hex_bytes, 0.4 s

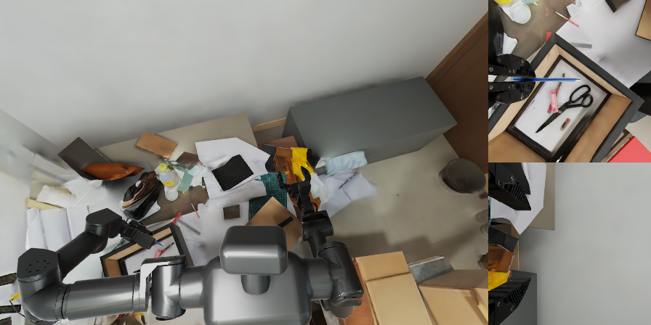R 220 1148 478, -21 24 95, 97 -3 22, 105. L -458 1185 146, 11 99 -5, -47 1 -88, 4. Camera 1394, -1 91 41, 100 1 0

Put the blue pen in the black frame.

8008008008008008000007C3A488008227F6701FFF
